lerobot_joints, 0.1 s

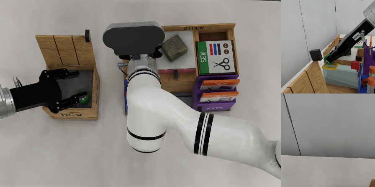R joints 78 112 -141 -70 24 71 85, 502 28 157, 71 7 -70, 10 -100 0, 14. L joints -15 -85 107 62 -128 -60 104, 395 158 158, 40 -82 -41, -91 -41 -7, 41. Camera 165 10 905, 28 1 -96, 5 -100 0
{"right_j1.pos": 78.3, "right_j2.pos": 111.6, "right_j3.pos": -141.1, "right_j4.pos": -69.6, "right_j5.pos": 23.6, "right_j6.pos": 71.2, "right_j7.pos": 85.4, "right_grip.pos": 23, "left_j1.pos": -14.6, "left_j2.pos": -85.5, "left_j3.pos": 107.1, "left_j4.pos": 62.4, "left_j5.pos": -127.8, "left_j6.pos": -59.6, "left_j7.pos": 103.7, "left_grip.pos": 67}

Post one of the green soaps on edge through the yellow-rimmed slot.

{"right_j1.pos": 77.9, "right_j2.pos": 112.6, "right_j3.pos": -141.5, "right_j4.pos": -68.4, "right_j5.pos": 22.9, "right_j6.pos": 70.3, "right_j7.pos": 85.9, "right_grip.pos": 0, "left_j1.pos": -14.6, "left_j2.pos": -85.5, "left_j3.pos": 107.1, "left_j4.pos": 62.4, "left_j5.pos": -127.8, "left_j6.pos": -59.6, "left_j7.pos": 103.7, "left_grip.pos": 68}
